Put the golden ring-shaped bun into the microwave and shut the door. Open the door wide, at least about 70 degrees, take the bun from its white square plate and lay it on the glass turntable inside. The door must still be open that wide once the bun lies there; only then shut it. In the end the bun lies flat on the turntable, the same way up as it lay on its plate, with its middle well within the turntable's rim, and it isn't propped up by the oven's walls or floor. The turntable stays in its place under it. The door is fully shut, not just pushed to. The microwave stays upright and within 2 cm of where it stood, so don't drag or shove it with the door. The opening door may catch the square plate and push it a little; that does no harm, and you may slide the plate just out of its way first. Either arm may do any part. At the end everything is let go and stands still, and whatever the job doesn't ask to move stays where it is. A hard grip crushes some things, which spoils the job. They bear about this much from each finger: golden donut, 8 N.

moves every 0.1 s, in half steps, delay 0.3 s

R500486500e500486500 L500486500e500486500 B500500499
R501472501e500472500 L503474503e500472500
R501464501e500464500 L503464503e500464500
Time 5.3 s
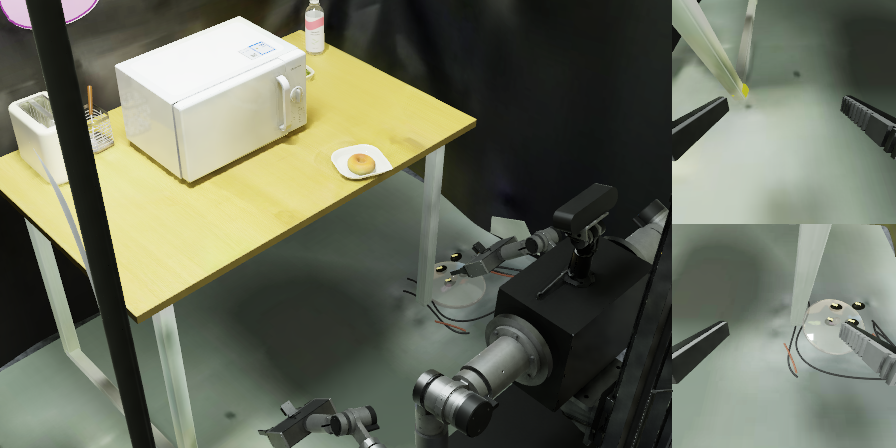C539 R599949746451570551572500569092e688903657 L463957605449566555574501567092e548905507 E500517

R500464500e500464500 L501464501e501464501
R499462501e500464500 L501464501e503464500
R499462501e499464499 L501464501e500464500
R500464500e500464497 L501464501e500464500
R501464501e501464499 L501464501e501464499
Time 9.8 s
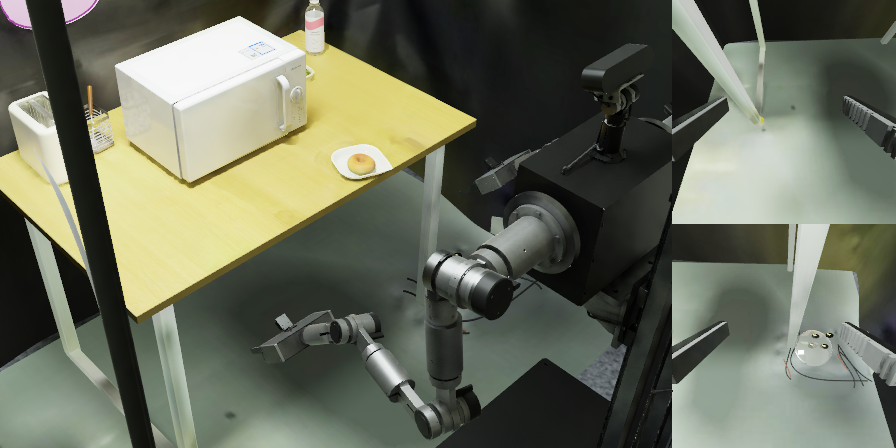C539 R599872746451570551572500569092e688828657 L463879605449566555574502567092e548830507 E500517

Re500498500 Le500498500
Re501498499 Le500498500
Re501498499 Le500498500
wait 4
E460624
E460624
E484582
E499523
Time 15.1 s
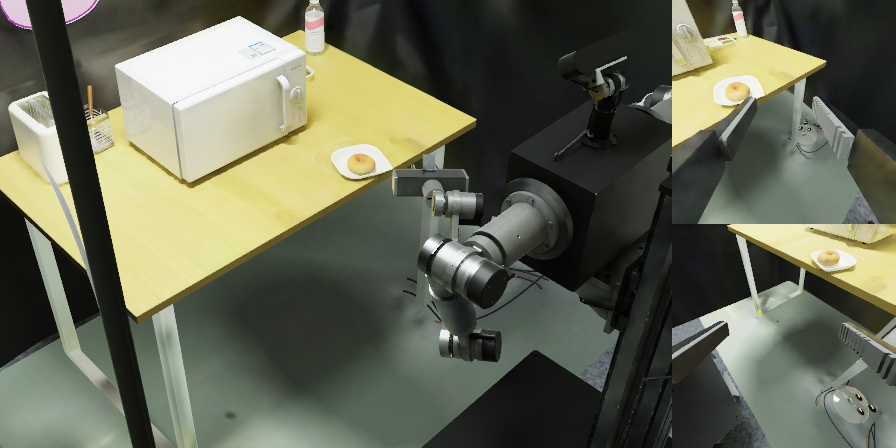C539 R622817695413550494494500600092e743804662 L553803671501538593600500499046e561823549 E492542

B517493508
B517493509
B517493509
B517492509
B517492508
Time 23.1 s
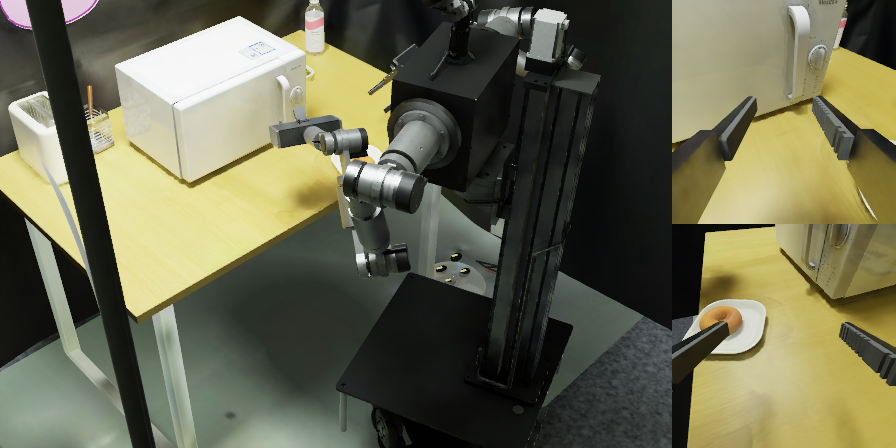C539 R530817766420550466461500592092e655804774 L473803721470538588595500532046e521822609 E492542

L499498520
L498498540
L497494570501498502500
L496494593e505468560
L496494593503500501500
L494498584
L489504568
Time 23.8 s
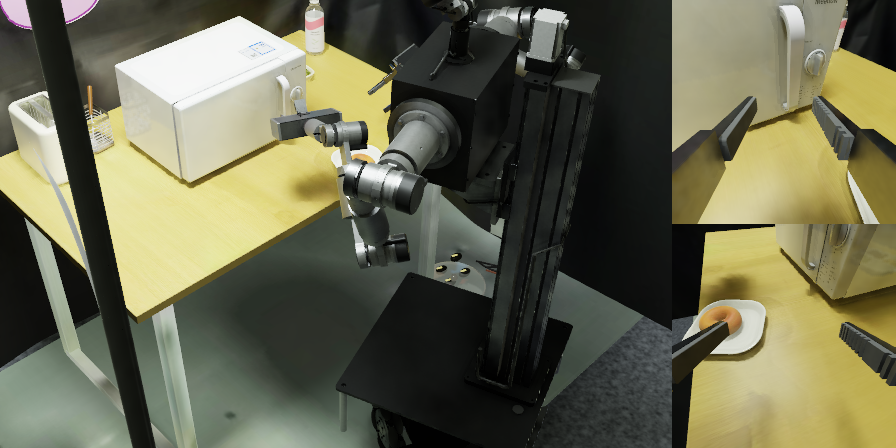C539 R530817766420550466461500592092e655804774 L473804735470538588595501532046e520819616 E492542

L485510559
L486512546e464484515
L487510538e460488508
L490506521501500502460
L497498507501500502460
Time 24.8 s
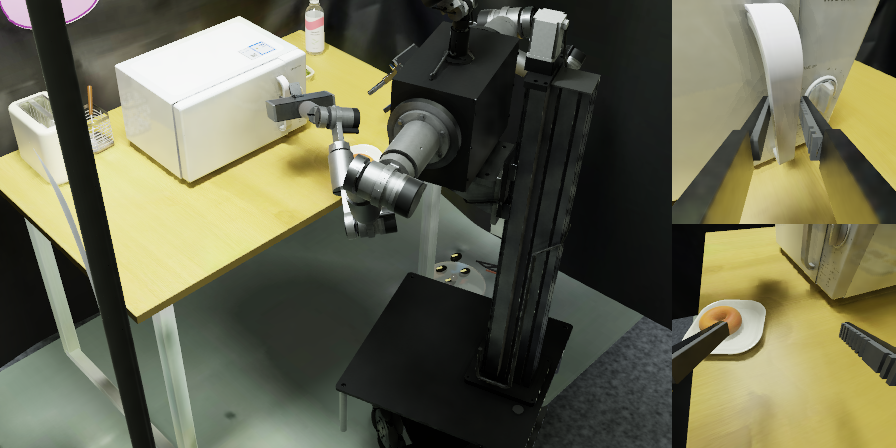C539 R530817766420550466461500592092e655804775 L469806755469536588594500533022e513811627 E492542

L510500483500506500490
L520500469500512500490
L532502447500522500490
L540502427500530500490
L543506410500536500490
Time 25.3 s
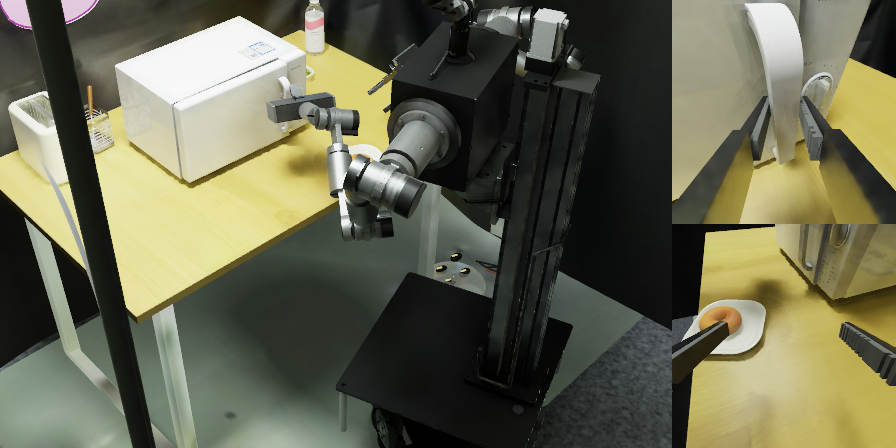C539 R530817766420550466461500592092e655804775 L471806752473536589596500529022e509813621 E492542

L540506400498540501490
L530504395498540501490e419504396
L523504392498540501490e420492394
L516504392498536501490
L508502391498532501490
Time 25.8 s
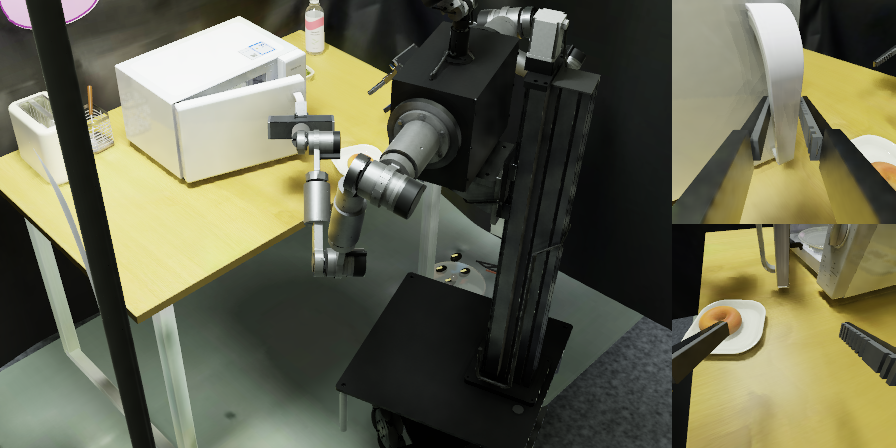C539 R530817766420550466461500592092e655804775 L481807728504536593600500496022e492818599 E492542

L498504390498530501490
L490504390498530501490
R498504482500492500500 L480504390498528501490
R492508464500484500500 L472502393499526498490
R486514441500474500500 L464502394499528498490
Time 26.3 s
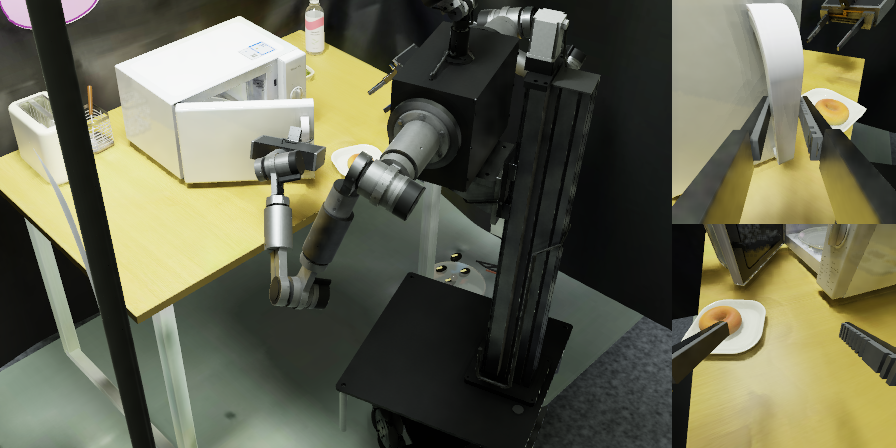C539 R530817766420550466461500592092e654804775 L484808700533536587593502464022e474811572 E492542

R483518426501468502500 L460500396497528499490
R482518418501464502500 L450498403497528499490
R482520413500462500500 L444498405500528500490
R480518419500464500500 L443496418500524500490
R481516423500466500500 L444498429498522501490
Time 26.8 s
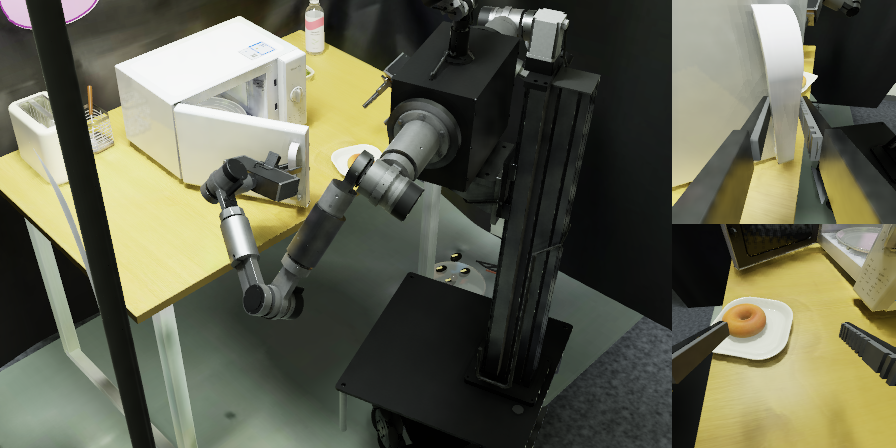C539 R527821750431550448440499580092e645809778 L475808672556536575580502440021e465799556 E492542

R485512440500474500500 L457496452497516499490
R489508459500482500500 L468496468499510498490
R495504479500490500500 L483496485
R498500494 L495496496
hold
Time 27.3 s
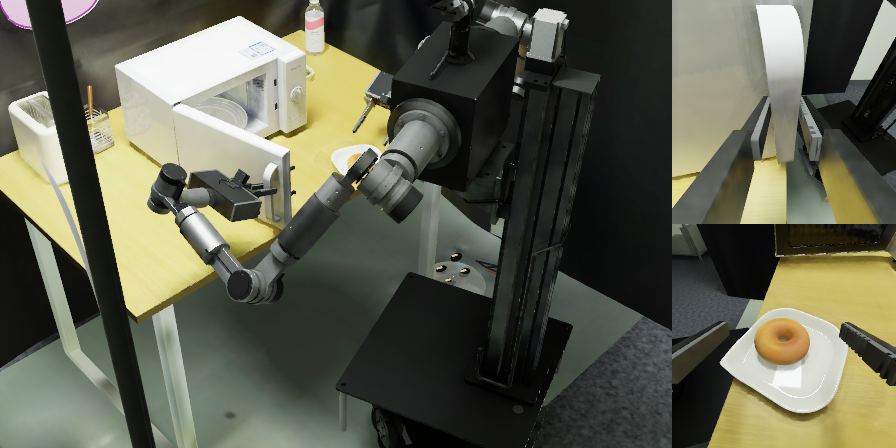C539 R523826732448550431420500561092e629815781 L463808655568536564568502426021e459792557 E492542

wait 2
R494512495
R488524489
R483536482
R481542479
R486540483
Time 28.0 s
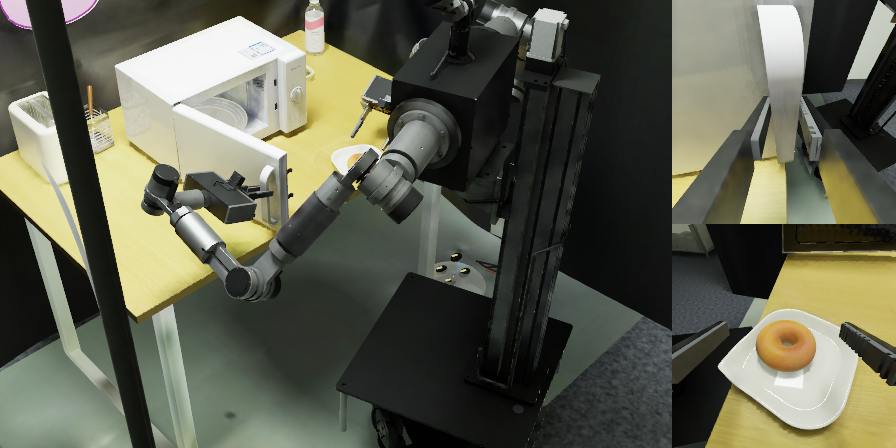C539 R522828730449550430419500559092e626817779 L463808655568536563567502426021e458791558 E492542

R492534488
R494530492
R495528493
R498518497500502500495
R500508500500502500495
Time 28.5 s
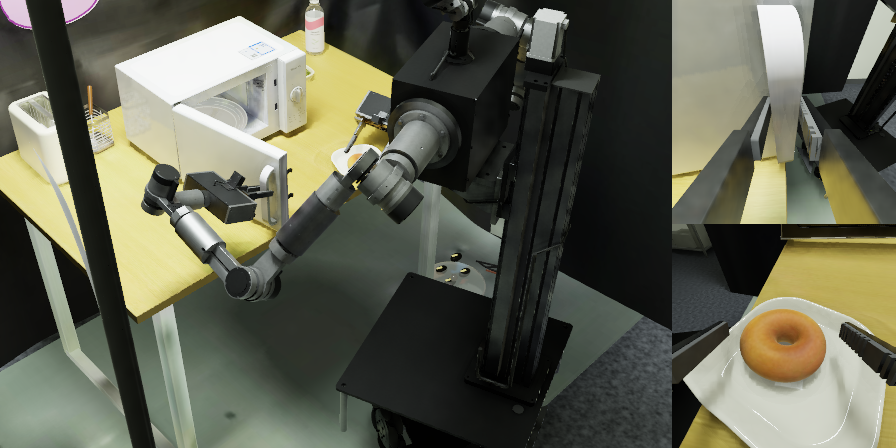C539 R519838727449550430419500559092e625819775 L463808655568536563568502426021e458791558 E492542

R500504500500500500495
R500504500500500500495
R500502500500500500495
R500500500500500500495
R500500500500500500495
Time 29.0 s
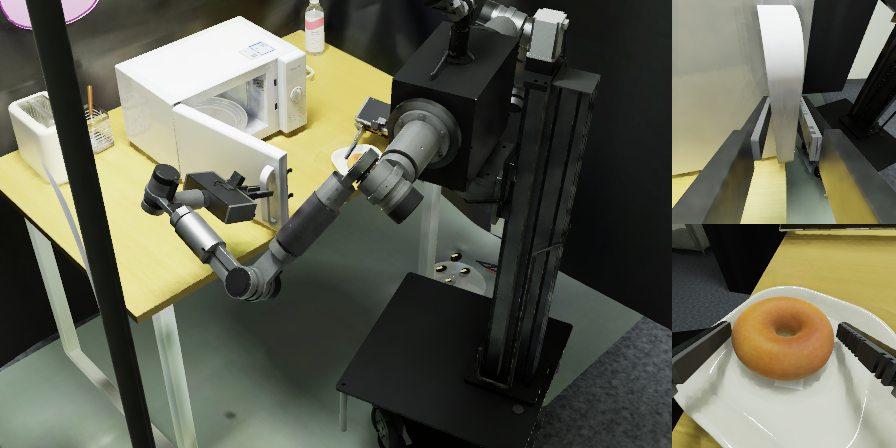C539 R518841726448550431420500560086e626820773 L463808655568536563568502426021e458791558 E492542

R500500500500500500495
R500500500500500500495
R500498500500500500495
R500498500500500500495
R500500500500500500495
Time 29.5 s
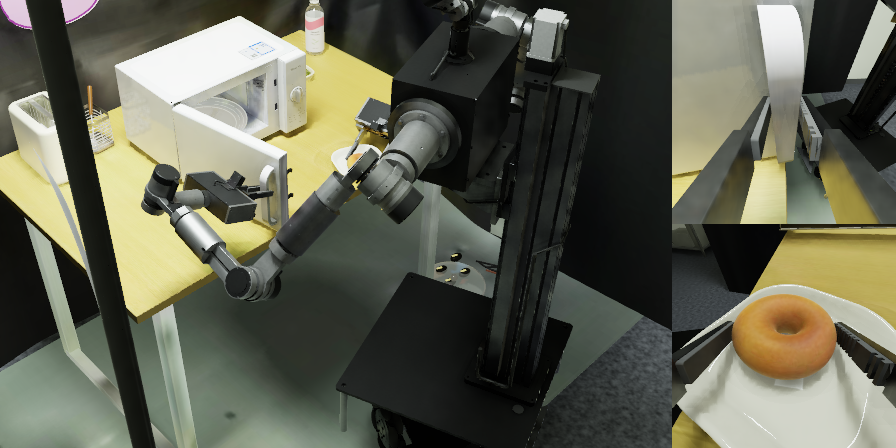C539 R518841726448550431420500560078e626820773 L463808655568536563568502426021e458791558 E492542

hold
hold
hold
R493482500500500500495
R483464500500500500495
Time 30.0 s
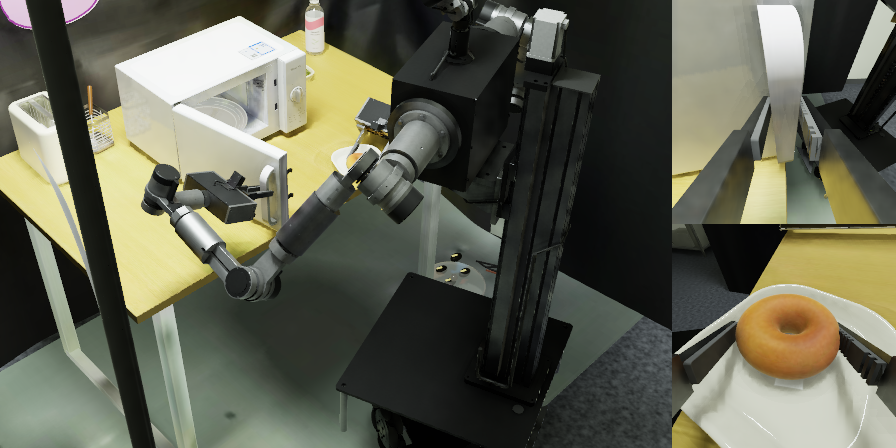C539 R518841726448550431420500560074e624820774 L463808655568536563568502426021e458791558 E492542

R474442501499498503495
R467428501499498503508
R472438502
R479454502
R488478501
R496492501
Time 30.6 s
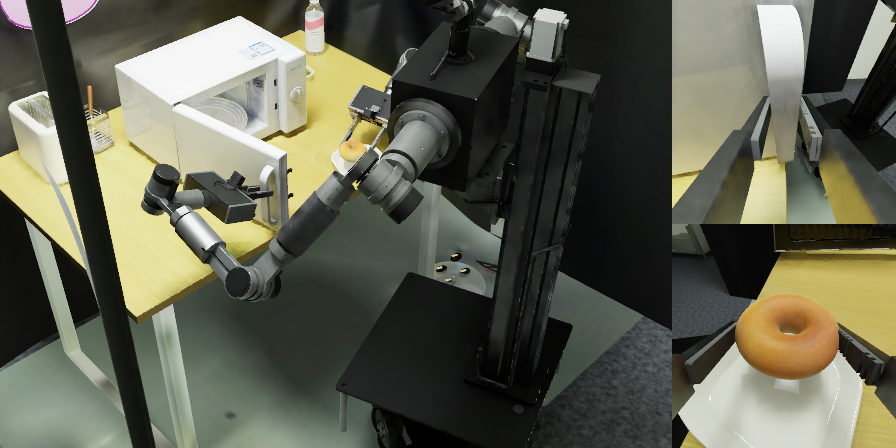C539 R512828727448549430420499559073e617820777 L463808655568536563568502426021e458791558 E492542

hold
hold
R484498501500512500500
R468496503502522499500
R443492502500536500500
R424490506500548500500
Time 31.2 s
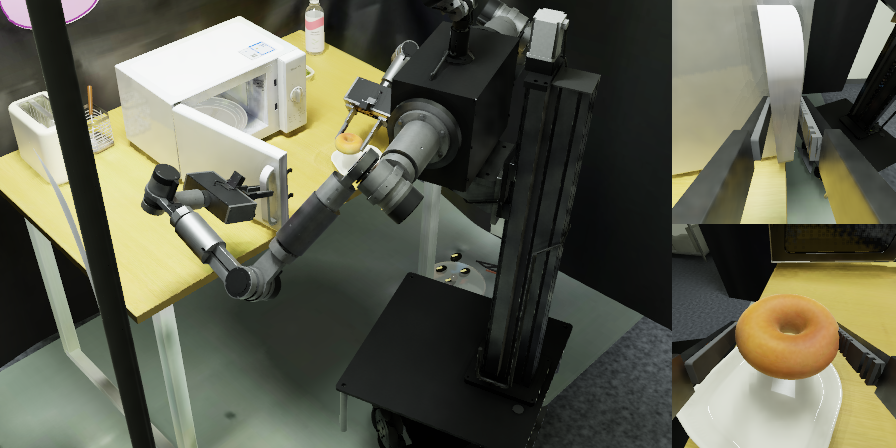C539 R510826727447550431421499561073e612820777 L463808655568536563568502426021e458791558 E492542

R405488507500560500500
R391486507501568502500
R388484506501570502500
R391482507501568502500
R391482511501568502500
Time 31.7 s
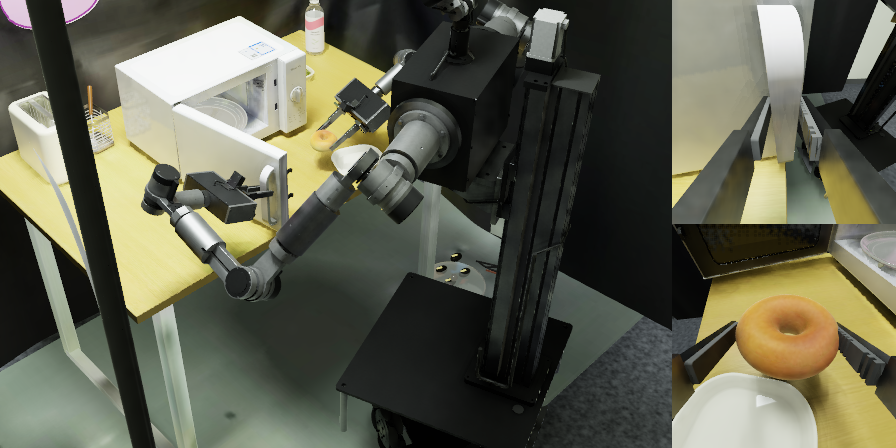C539 R488824729421551466460500592073e604824761 L463808655568536563568502426021e458791558 E492542

R391484511500568500500
R390486517501554502500
R387486519501540502500
R388494531500536500500
R389490532501534502500
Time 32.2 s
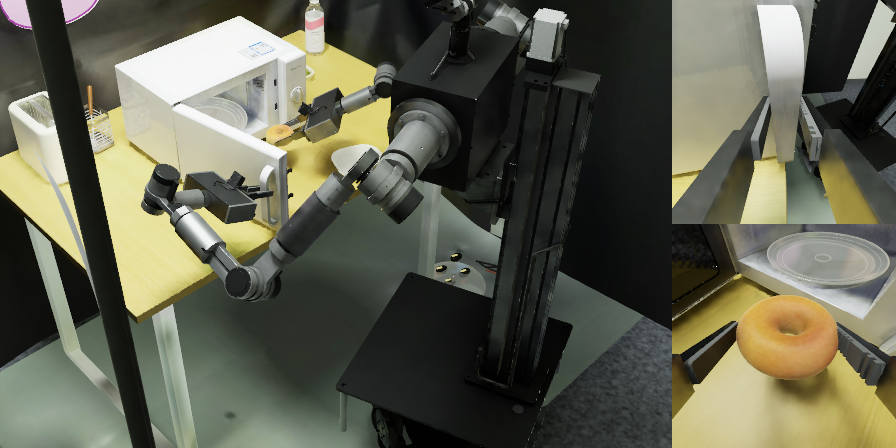C539 R459822733416551517520500598073e581822729 L463808655568536563568502426021e458791558 E492542

R396494542501532502500
R402492548501528502500
R413494560503518501500
R420494564503512501500
R435498561500510500500
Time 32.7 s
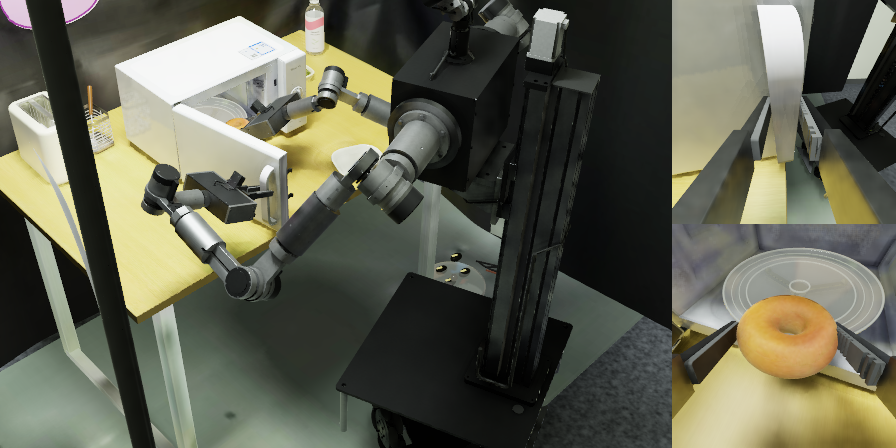C539 R433822742424551541548501588073e558808721 L463808655568537563568502426021e458791558 E492542

R445498554500508500500
R464506536
R479510522
R486518515
R489524512
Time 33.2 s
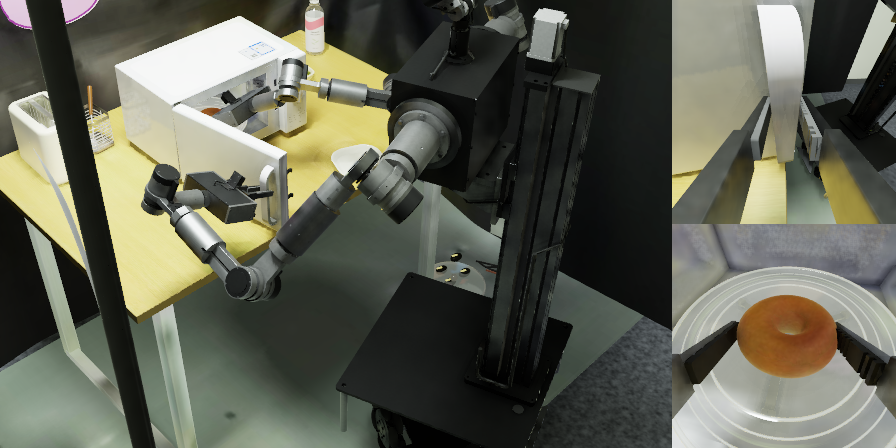C539 R415823758429551549557500582073e540791730 L463808655568537563568502426021e458791558 E492542

R495512506
hold
hold
hold
R500498500500500500519
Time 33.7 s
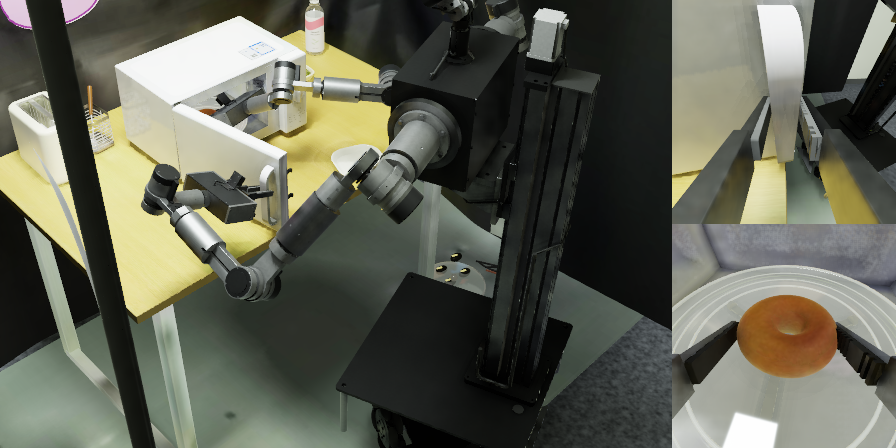C539 R412827760429550549557500582073e538788732 L463808655568537563568502426021e458791558 E492542

R500498500500500500519
R500498500500500500511
hold
R512484492
R523472484
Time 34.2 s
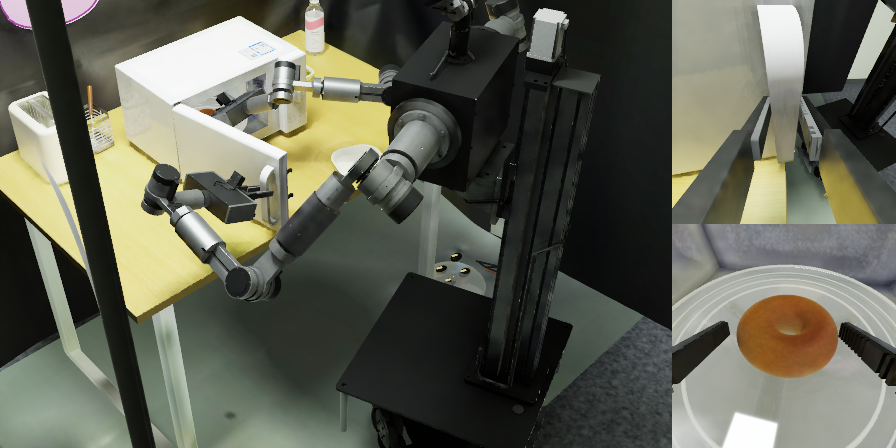C539 R412827760429550549557500582091e539789731 L463808655568537563568502426021e458791558 E492542

R541470467501498502500
R550470453503496501500
R565486436500492500500
R573496423500490500500
R594506428499478498500
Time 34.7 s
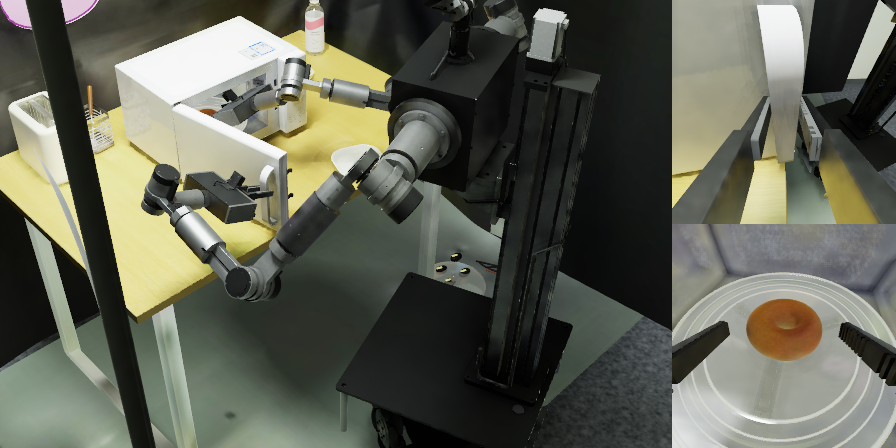C539 R420820755428550549556499583092e546797727 L463808655568537563568502426021e458791557 E492542

R609500435499466498500
R621506454497462499500
R623504460497460499500
R625504485499462498500
R622498501500462500500
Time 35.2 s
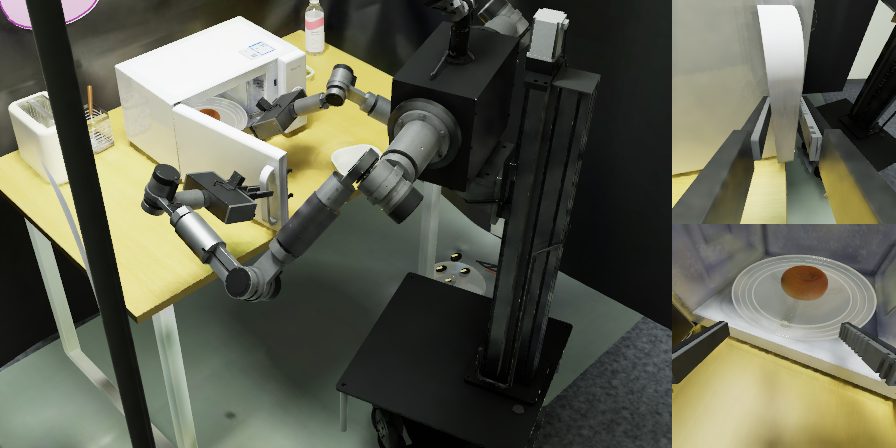C539 R442819738420549533538499593092e566813720 L463808655568537563568502426021e458791557 E492542

R621498531500468500500
R619494550500470500500
R614494560500472500500
R614494565500472500500
R616494566502472499500
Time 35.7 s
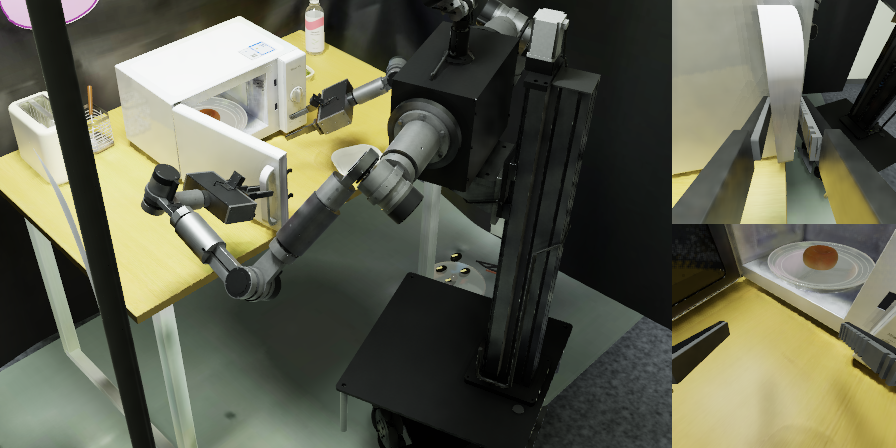C539 R477818739413549501501500600092e597826738 L463808655568537563568502426021e458791557 E492542

R614492565502472499500
R600492558500476500500
R584494549499480498500
R560498534499486498500
R541498525500492500500
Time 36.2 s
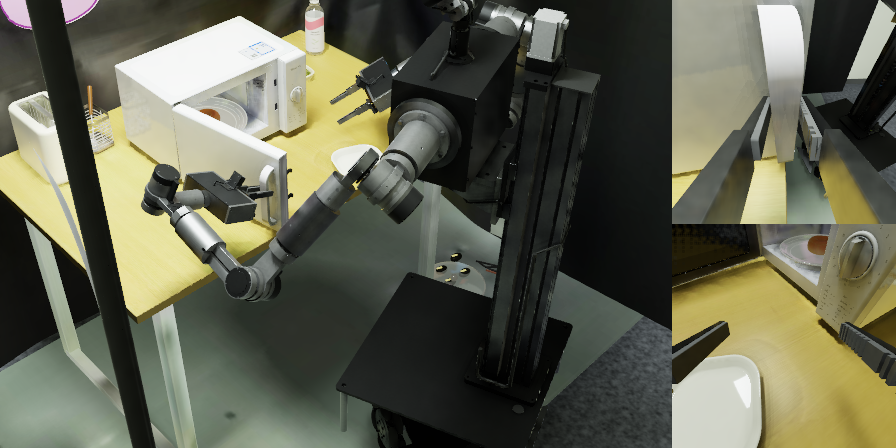C539 R506816756415549479476499597092e624823764 L463808655568537563568502426021e458791557 E492542

R521498510
R507498503
hold
hold
L512500514501496502507
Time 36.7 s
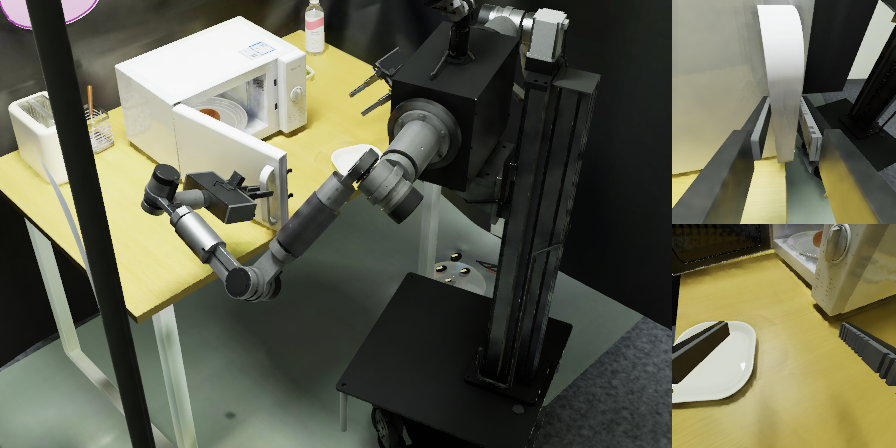C539 R516816761418550473469499595092e637817771 L463808655568537563568502426021e458791557 E492542

L524500527499492503500
L539500551500484500500
L552500569500478500507
L556500583501474502500
L555500591501472502500
L547502597503472501500
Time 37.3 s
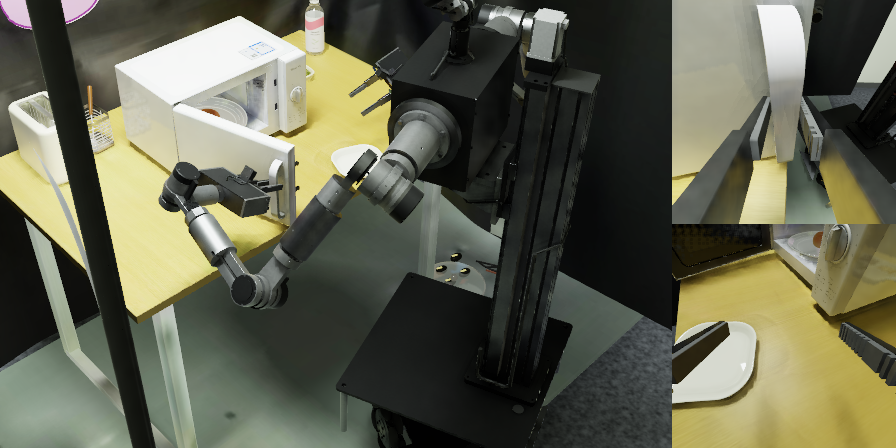C539 R516816761418550473469499595092e637817771 L471808665560537570576501435022e462796556 E492542

L540500601503472501500e530546545
L532498604501472502500
L526498606501472504500
L514496609502472503500
L508496611502472503500
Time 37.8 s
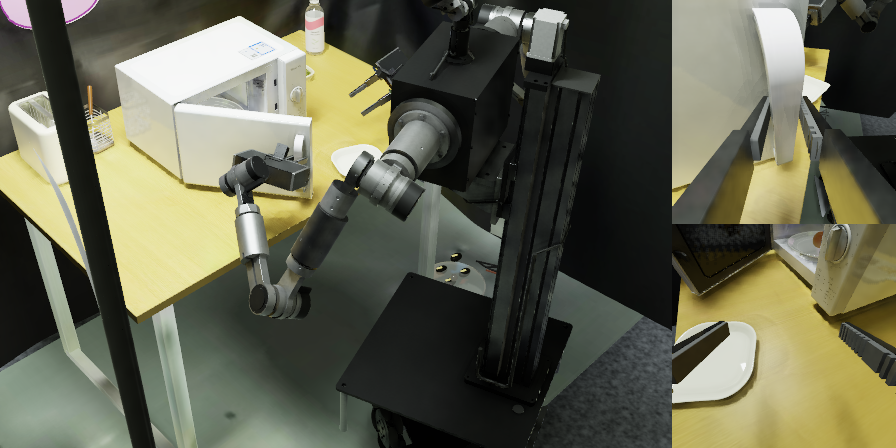C539 R516816761418550473469499595092e637817771 L482807692539536584591500458022e471807565 E492542

L501498611499470503500
L492498609499468503500
L482496609501464502500
L477496608501460502500e612516622
L472496597499462503500e610500611
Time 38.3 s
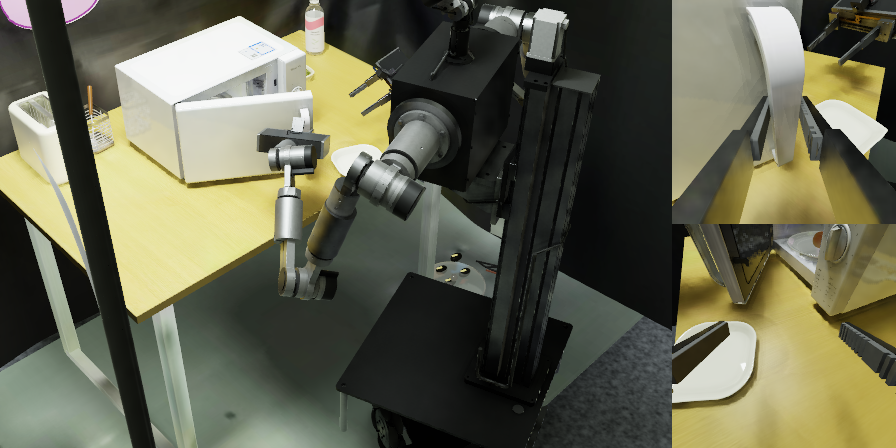C539 R516816761417550473469499595092e637817771 L483807721513536592599500486022e485816591 E492542

L469496589498466501500
L471496571500472500500
L475498556501478502500
L479498544501484502500
L482498534498486501500
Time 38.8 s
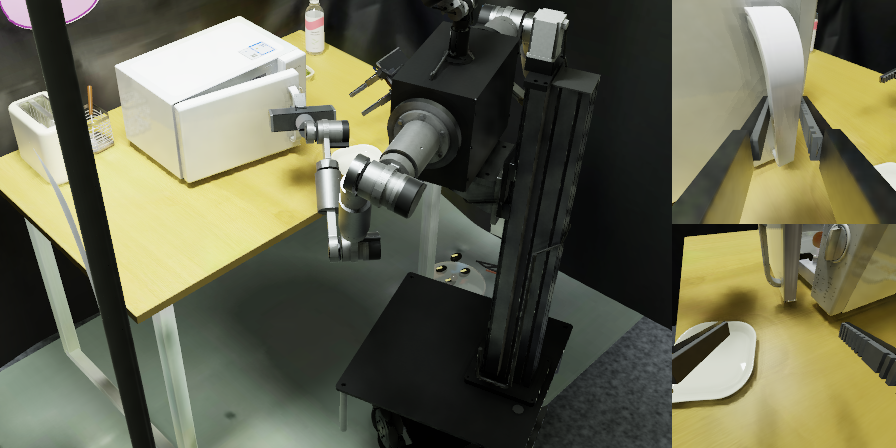C539 R516816761417550473469499595092e637817770 L475806746482536591598500519022e506816616 E492542

L487498523498490501500
L493500515
L492500510498496501500e486492505
L492500510e485492506
L495498511499496503500
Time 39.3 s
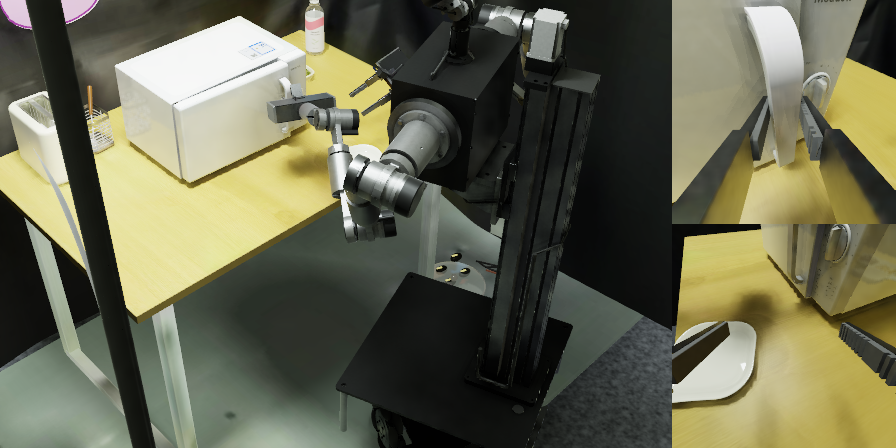C539 R516816761417550473469499595092e637817771 L470806753471536589595500531022e513812625 E492542

L496500508
L496502508500496500500e488494503
L495500506e482494502
L497498502
hold
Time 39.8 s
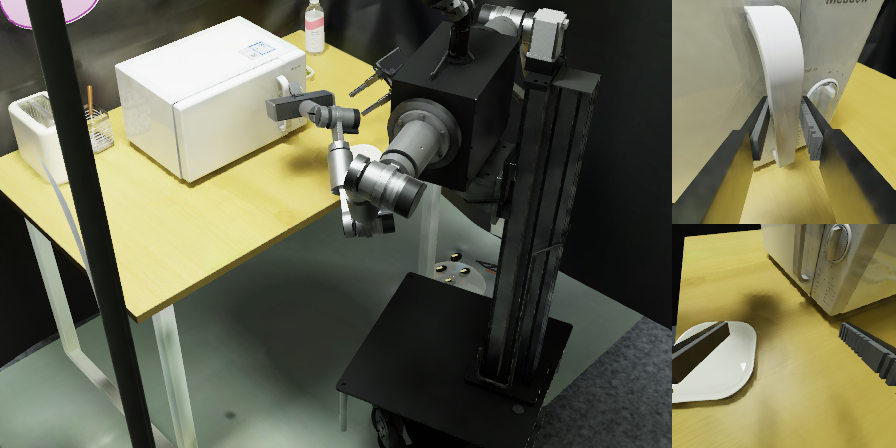C539 R516816761417550473469499595092e637817771 L468806756467536587594499535022e512811627 E492542

hold
hold
L500500500498500501515
L500500500498500501515
L500498500500500500508
L499498498
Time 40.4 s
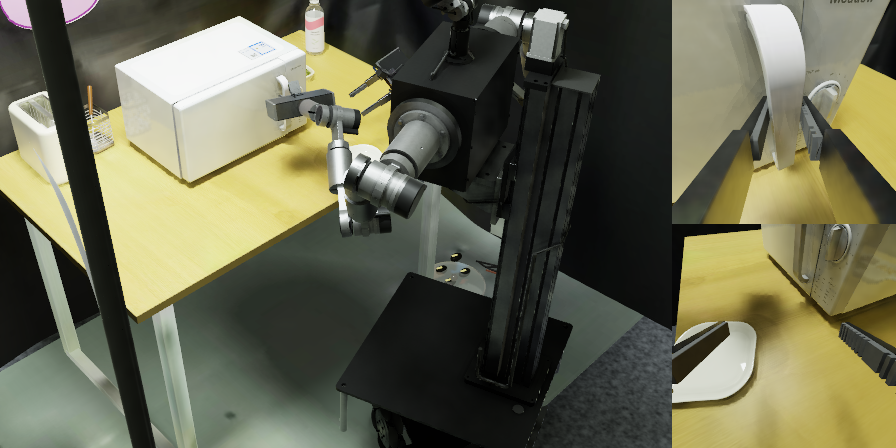C539 R516816761417550473469499595092e637817771 L468806757467536587594500535025e511810627 E492542

L505492482e489506488
L512486465e493514478
L517484447498500501509
L518486434499500498509
L514494418499502498500
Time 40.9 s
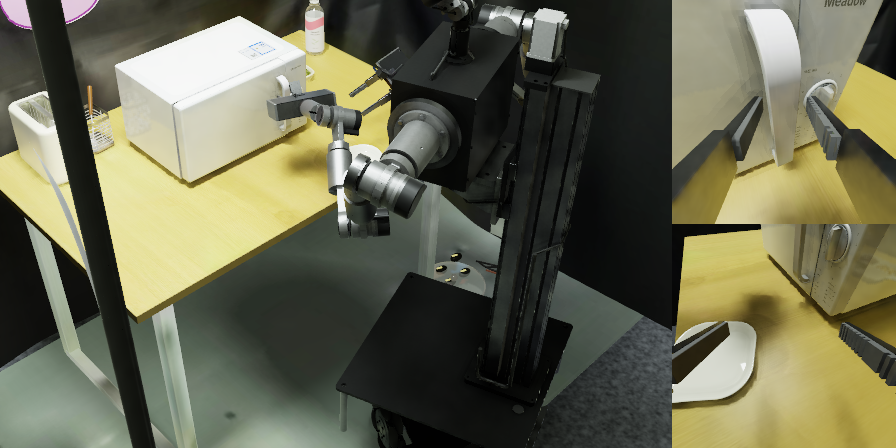C539 R516816761417550473469499595092e637817771 L469804753467536588594500535036e510812624 E492542

L510502406
L508506405497502499500e525534444
L507506411497504499500e532528451
L507506432
L504506453
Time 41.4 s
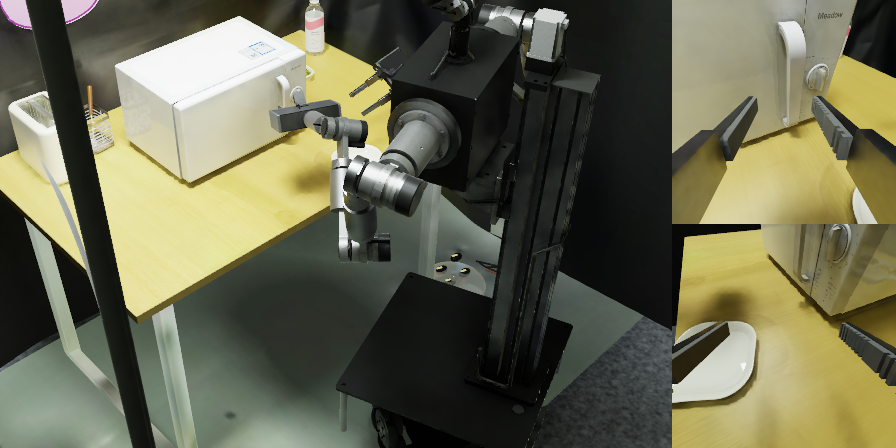C539 R516816761417550473469499595092e637817771 L472802731468537587594502534045e511819613 E492542

L501502477
L500500493e509498503
Le510498508
hold
hold
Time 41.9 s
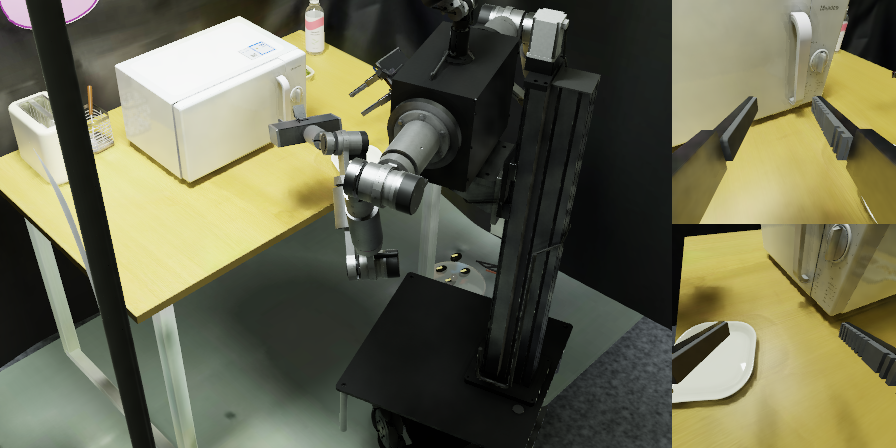C539 R516816761417550473469499595092e637817771 L473803721469537588595501533045e515823606 E492542

hold
hold
hold
hold
hold
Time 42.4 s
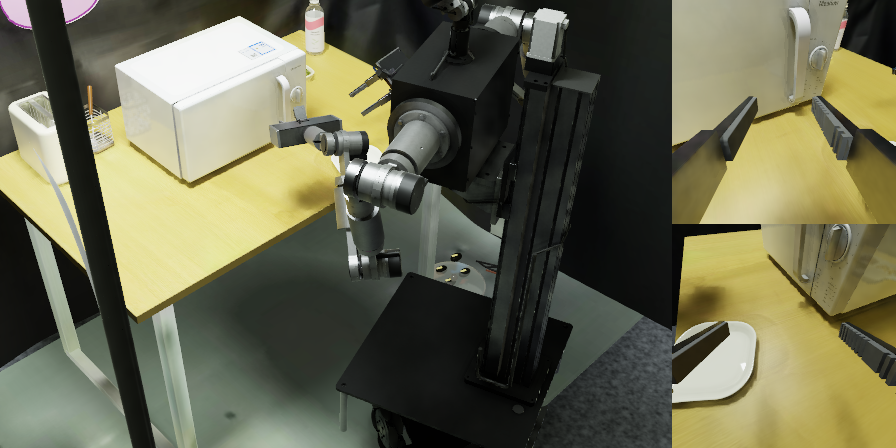C539 R516816761417550473469499595092e637817771 L473803721469537588595501533045e516823606 E492542

hold
hold
hold
hold
hold
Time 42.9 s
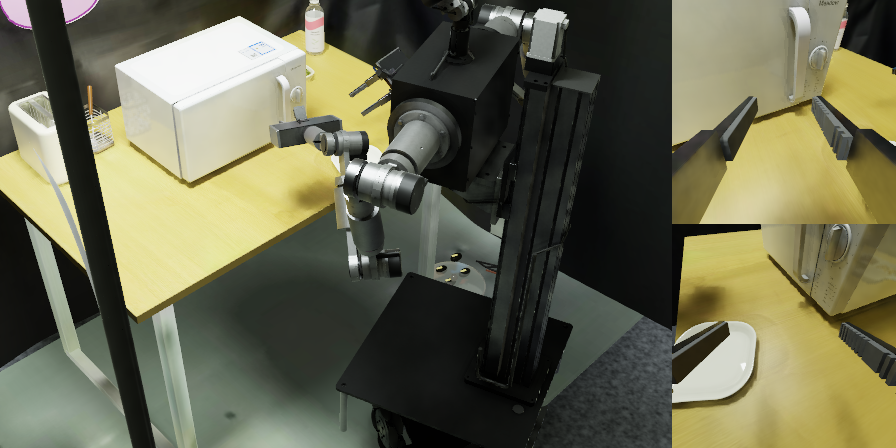C539 R516816761417550473469499595092e637817771 L473803721469537588595501533045e516823606 E492542

hold
hold
hold
hold
hold
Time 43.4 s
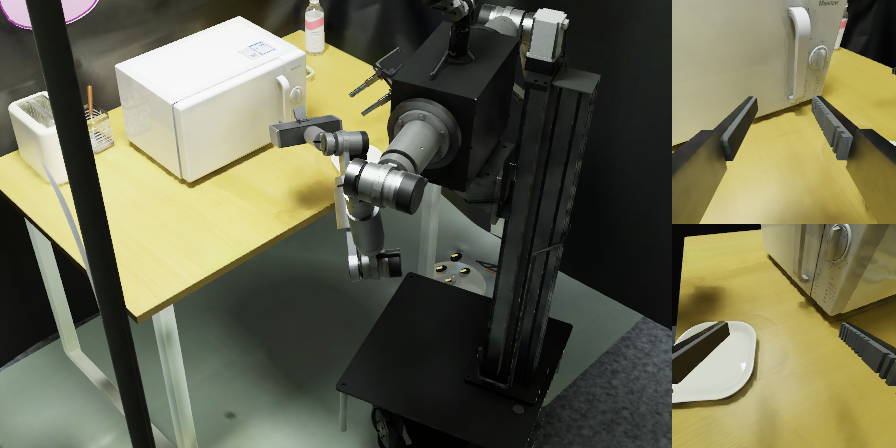C539 R516816761417550473469499595092e637817771 L473803721469537588595501533045e516823606 E492542

done
